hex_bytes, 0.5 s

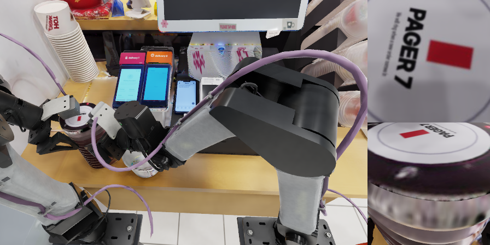R -238 434 304, -87 33 35, 38 0 93, 90. L -311 427 305, 48 86 17, 36 -2 -93, 89. Camera 561, -2 79 62, 100 2 0

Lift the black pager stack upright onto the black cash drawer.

81383782F80781180304680280C8077F18067F51ED
